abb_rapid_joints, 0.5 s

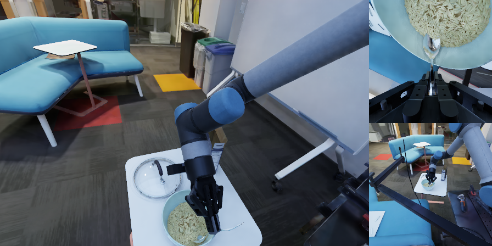R joints -156 -40 89 -88 -60 -6, 337 434 111, -81 19 -55, 6 -91 -40, 7. Camera 228 639 543, 65 -49 -59, -53 -84 11
MoveAbsJ [-155.9,-40.1,88.7,-88.3,-59.7,-6.0], vmax, fine, tool0;
g_MoveTo 7.4;

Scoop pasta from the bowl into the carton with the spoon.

MoveAbsJ [-160.4,-33.9,78.9,-78.6,-60.7,-22.2], vmax, fine, tool0;
g_MoveTo 0.5;
